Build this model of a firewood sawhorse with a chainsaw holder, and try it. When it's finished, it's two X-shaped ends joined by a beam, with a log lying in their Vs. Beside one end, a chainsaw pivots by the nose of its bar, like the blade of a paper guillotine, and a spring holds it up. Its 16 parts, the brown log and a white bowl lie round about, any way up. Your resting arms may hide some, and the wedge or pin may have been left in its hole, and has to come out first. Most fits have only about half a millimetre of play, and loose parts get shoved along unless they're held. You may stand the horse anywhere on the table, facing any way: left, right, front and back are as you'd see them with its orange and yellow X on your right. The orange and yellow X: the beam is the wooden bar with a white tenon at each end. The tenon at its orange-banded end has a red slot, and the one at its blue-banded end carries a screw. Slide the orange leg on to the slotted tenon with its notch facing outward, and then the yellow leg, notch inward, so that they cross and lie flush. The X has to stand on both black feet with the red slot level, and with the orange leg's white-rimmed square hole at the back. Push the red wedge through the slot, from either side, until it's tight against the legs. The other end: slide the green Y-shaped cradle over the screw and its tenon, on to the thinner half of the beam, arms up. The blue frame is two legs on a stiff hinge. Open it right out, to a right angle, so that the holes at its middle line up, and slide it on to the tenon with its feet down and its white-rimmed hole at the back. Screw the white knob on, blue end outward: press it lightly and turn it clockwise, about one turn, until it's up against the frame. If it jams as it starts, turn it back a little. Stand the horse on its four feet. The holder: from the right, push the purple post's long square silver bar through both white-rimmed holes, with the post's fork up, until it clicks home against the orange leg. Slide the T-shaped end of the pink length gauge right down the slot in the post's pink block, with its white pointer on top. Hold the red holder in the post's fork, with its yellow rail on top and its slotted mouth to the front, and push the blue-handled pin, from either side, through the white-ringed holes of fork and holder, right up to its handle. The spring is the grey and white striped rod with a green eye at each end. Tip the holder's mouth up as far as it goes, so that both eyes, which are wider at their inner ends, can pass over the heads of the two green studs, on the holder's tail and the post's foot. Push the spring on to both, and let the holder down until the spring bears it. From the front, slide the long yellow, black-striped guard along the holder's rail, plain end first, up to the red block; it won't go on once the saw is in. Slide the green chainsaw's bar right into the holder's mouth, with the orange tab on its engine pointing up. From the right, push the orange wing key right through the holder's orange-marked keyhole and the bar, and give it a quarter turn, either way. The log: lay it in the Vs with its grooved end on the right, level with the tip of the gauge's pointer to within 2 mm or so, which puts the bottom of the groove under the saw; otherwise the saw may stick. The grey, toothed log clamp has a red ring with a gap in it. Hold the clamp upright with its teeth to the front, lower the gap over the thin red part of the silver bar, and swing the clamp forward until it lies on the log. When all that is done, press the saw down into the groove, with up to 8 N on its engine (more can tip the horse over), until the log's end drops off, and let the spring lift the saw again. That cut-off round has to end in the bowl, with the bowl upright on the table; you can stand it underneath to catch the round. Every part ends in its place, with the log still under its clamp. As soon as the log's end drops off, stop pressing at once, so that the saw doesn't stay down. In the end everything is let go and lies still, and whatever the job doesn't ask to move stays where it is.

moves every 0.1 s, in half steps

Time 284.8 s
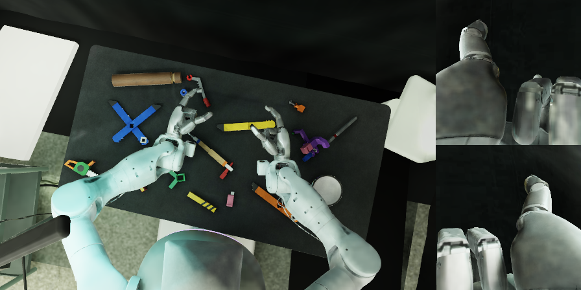C587 R537785289421491560455442432095e601747182 L495785302592495538470554579096e403743224

L500500500500500500460
L500500500500500500460
L500500500500500500469
L500500500500500500483
L500500500500500500495
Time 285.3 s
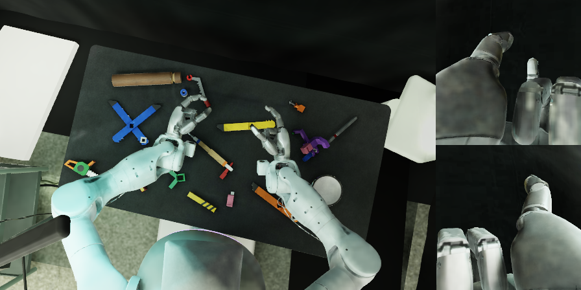C587 R537785289421491560455442432095e601747182 L495785302592495538470554579037e403743224

hold
hold
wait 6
L504500498500502500500e502500501
L517496488503508503500e502496504
L536494478505516507500e505492509
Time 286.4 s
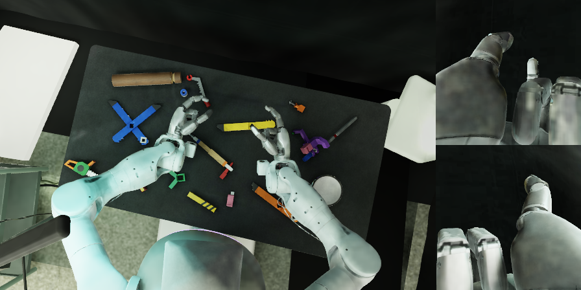C587 R537785289421491560455442432095e601747182 L498784301594496534473552581037e403742225

L550492466507524511500e508490512
L562492452510530513500e512486514
L569496443512536517500e513482518
L571500434514540521500e517480521
L567506423516544525500e517476521
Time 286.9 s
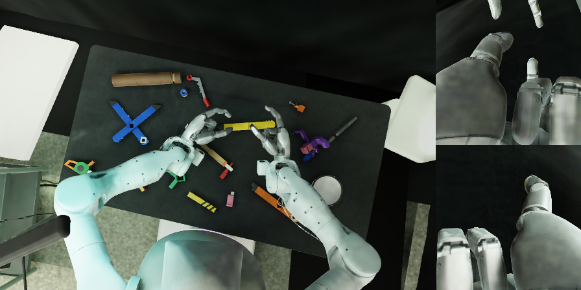C587 R537785289421491560455442432095e601747182 L513784287600508506491541591037e406739229

L560516415519546531500e518472522
L549524414522546533500e520470523
L538532415524546537500e520468523
L521540419527546540500e521464522
L504546428529544541500e519462521
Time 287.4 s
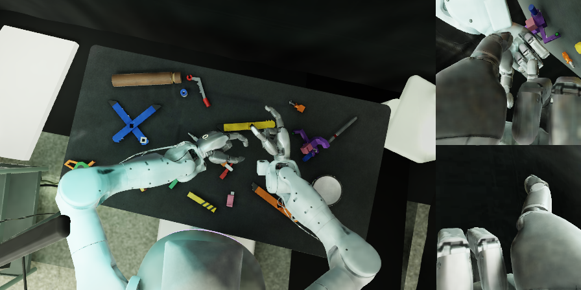C587 R537785289421491560455442432095e601747182 L525793262581548467526521594037e412729235

L489552440530540542500e519462518
L478552454532538543500e519462518
L467550468533534542500e519462515
L458546482536530539500e517462514
L455540495535528536500e515464510
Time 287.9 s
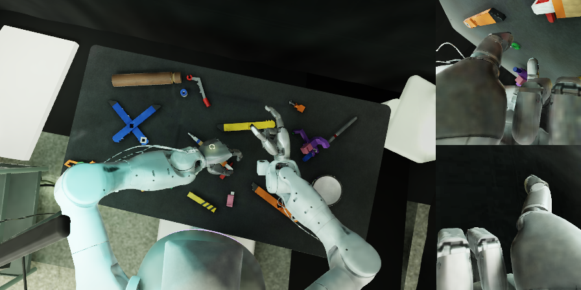C587 R537785289421491560455442432095e601747182 L516807252542585468551507586037e417719240

L455532505533526532500e514468508
L457526512530522529500e512470507
L463518514527516524500e511474506
L470512515522512518500e507478503
L477508512516510513500e506484502
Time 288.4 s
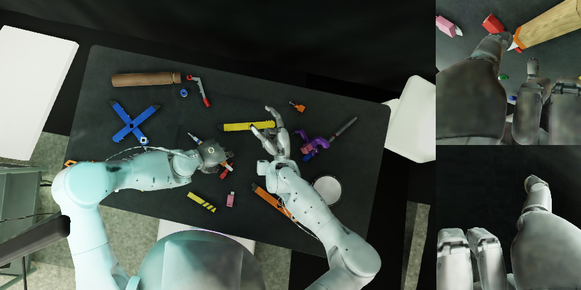C587 R537785289421491560455442432095e601747182 L506812255517598486564500577037e419712241

L487504507509506508500e504492501
L496502502e500498500
hold
hold
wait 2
L497506503
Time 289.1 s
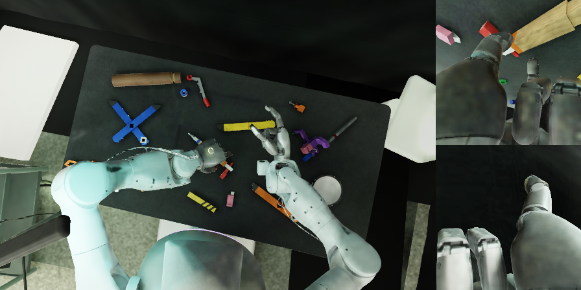C587 R537785289421491560455442432095e601747182 L505813256514598488565499576037e420711241

L496510505
L496510502
L496510502
L499510502500500500493
L500510500500500500493
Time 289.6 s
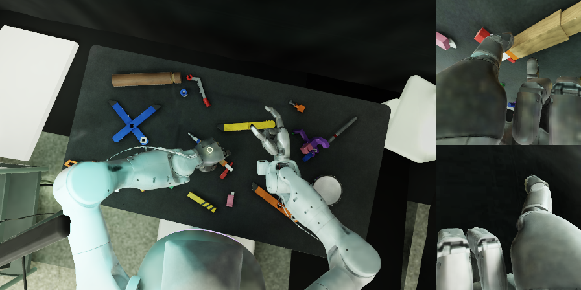C587 R537785289421491560455442432095e601747182 L504816257514598488565499576032e420713241

L500508500
L500508500
L501508498
L501508498
L500504500
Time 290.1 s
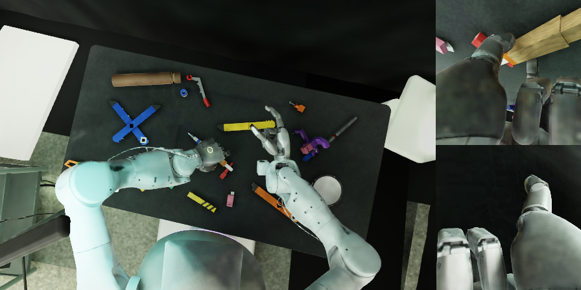C587 R537785289421491560455442432095e601747182 L504818257514598488565500576031e421714241

L500504500
L500506500
L501508498
L501508498
L500508500
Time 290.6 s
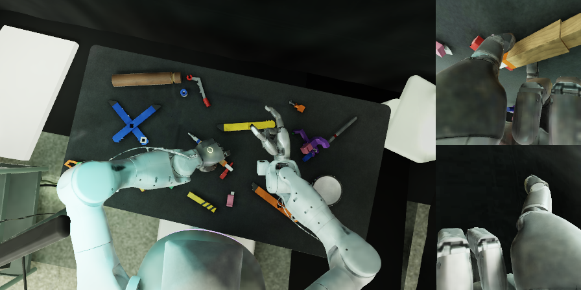C587 R537785289421491560455442432095e601747182 L504819257514598488565499576031e422715241

L500506500
L500506500
L500504500500500500470
L501502498500500500470
L500500500500500500487
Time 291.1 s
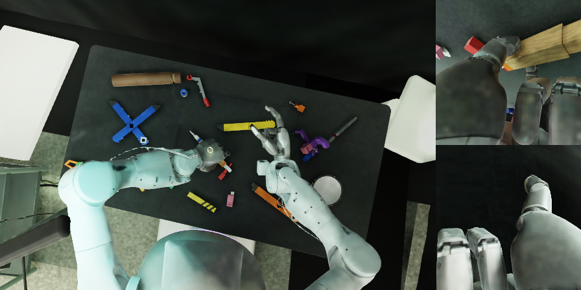C587 R537785289421491560455442432095e601747182 L504820257514598488565500576017e422716241

L500500500500500500487
L500500500500500500487
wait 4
R500500500500500500460 L502488501498500499490
R500500500500500500460 L504476501497500497490
R500500500500500500464 L505472504497498497490
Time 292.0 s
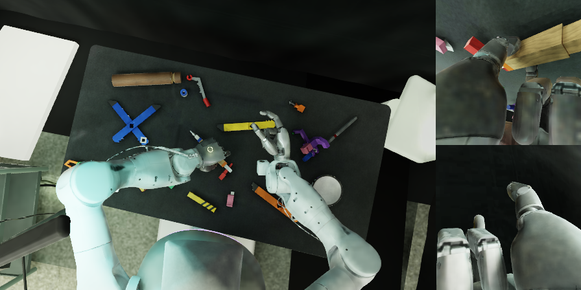C587 R537785289421491560455442432053e601747182 L505818257515598487565500576017e421715241

R500500500500500500478 L505474504496498499490
R500500500500500500494 L505474504494500498490
Re498512490 L506472502
Re496514489 L505472504497498497490
L505478504
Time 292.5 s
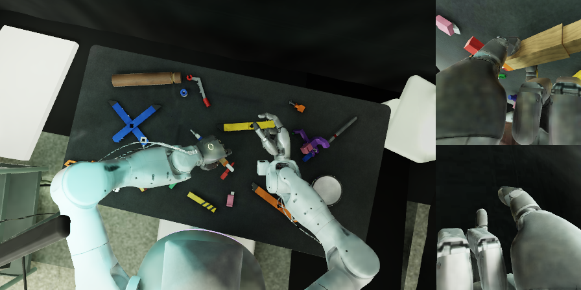C587 R537785289421491560455442432030e600749181 L506811258517597484564502577017e419711241

L509480505495498496490
L512478507492496494490
L512476507491496495490
L512476507489496494490
L512476507491496492490
